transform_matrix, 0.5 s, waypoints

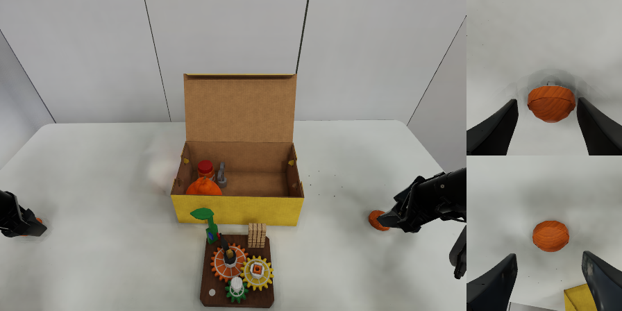R 308 -342 53, 32 26 -91, -64 77 -1, 67. L 312 431 23, 17 -13 -98, 54 84 -2, 61. Camera 15 -16 491, 73 1 -68, -1 -100 -2
right matrix: -0.697 -0.640 0.323 0.308 -0.588 0.768 0.255 -0.342 -0.412 -0.012 -0.911 0.053; gripper: 0.067
left matrix: -0.821 0.544 0.171 0.312 0.528 0.839 -0.132 0.431 -0.215 -0.018 -0.976 0.023; gripper: 0.061

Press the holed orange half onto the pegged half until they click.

right matrix: -0.699 -0.642 0.315 0.307 -0.585 0.766 0.266 -0.341 -0.412 0.002 -0.911 0.051; gripper: 0.069
left matrix: -0.821 0.542 0.178 0.311 0.530 0.840 -0.113 0.433 -0.210 0.002 -0.978 0.019; gripper: 0.004
